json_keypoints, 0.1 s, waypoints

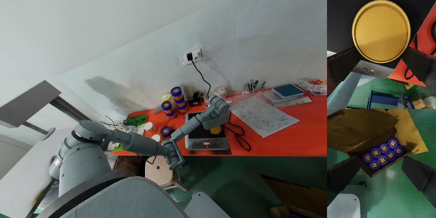R 486 -412 -145, 42 1 -91, -3 -100 -2, 88. L 618 257 74, -1 -2 -100, 84 -54 0, 86. Base. Head 50 54. Camera 247 36 798, 30 69 -66, 68 -64 -36
{"right": {"points": [435.4, -412.9, -35.8, 487.0, -358.1, -143.7, 484.1, -466.0, -145.9]}, "left": {"points": [618.3, 259.0, 194.3, 662.1, 228.2, 74.6, 573.2, 285.6, 74.1]}, "base": [0.0, 0.0, 0.000], "head": [0.873, 0.944]}

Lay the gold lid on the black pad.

{"right": {"points": [435.7, -412.2, -35.8, 487.3, -357.6, -143.8, 484.7, -465.3, -145.7]}, "left": {"points": [617.1, 259.5, 192.6, 662.1, 229.0, 72.8, 571.4, 287.8, 72.5]}, "base": [0.0, 0.0, -0.001], "head": [0.868, 0.940]}
